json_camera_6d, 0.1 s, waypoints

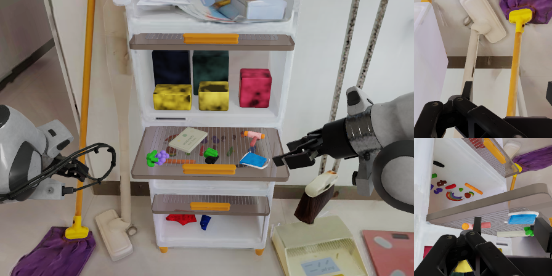R 174 36 747, -64 26 73, -60 42 -68, 66. L -382 110 908, 2 42 91, -100 -2 4, 89. Camera 947, 0 -83 -56
{"right": {"position": [0.174, 0.036, 0.747], "rotation": [0.479, 0.870, 0.115, -0.602, 0.421, -0.679], "gripper": 0.066}, "left": {"position": [-0.382, 0.110, 0.908], "rotation": [-0.036, 0.905, -0.424, -0.999, -0.023, 0.036], "gripper": 0.089}}

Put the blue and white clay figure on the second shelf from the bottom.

{"right": {"position": [0.145, 0.031, 0.745], "rotation": [0.480, 0.862, 0.162, -0.568, 0.446, -0.691], "gripper": 0.067}, "left": {"position": [-0.382, 0.110, 0.908], "rotation": [-0.036, 0.905, -0.424, -0.999, -0.023, 0.036], "gripper": 0.089}}
